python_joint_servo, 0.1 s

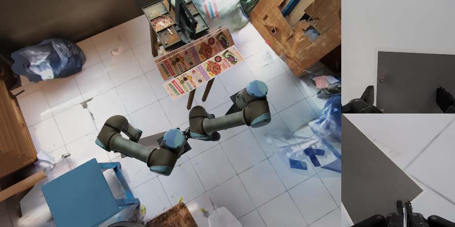R joints 154 40 73 -240 -108 -157, 129 100 33, 53 37 -77, 57 -82 0, 5. L joints 125 21 80 -190 -92 -132, 268 613 4, 0 -5 -100, -23 -97 5, 88. Camera -208 429 2247, 24 -14 -96, -52 -86 0
right.servo_j([2.686, 0.701, 1.280, -4.192, -1.880, -2.733])
right.gripper.move(0.005)
left.servo_j([2.173, 0.373, 1.391, -3.312, -1.610, -2.300])
left.gripper.move(0.088)

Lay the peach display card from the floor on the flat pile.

right.servo_j([2.684, 0.711, 1.264, -4.186, -1.877, -2.736])
right.gripper.move(0.000)
